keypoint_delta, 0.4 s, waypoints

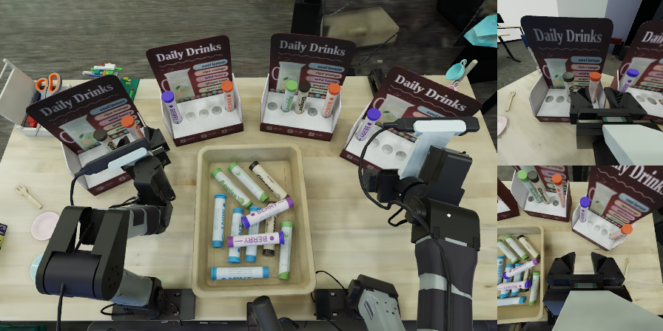R 308 666 289, 4 75 66, 100 -4 -1, 44. L -312 700 422, -48 12 87, 88 -1 48, 44. Camera 844, -1 90 43, 100 2 0

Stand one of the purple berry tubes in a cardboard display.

R462481502485522461468508501 L514484468511515501497512497
